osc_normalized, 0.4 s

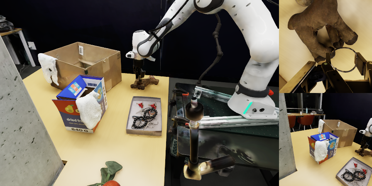R 624 -256 96, 1 2 -100, -64 77 1, 47. Camera 404 752 683, 17 -80 -57, -98 -21 0

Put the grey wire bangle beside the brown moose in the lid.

[-0.132, 0.349, -0.023, -0.003, -0.007, -0.272, 0.84]
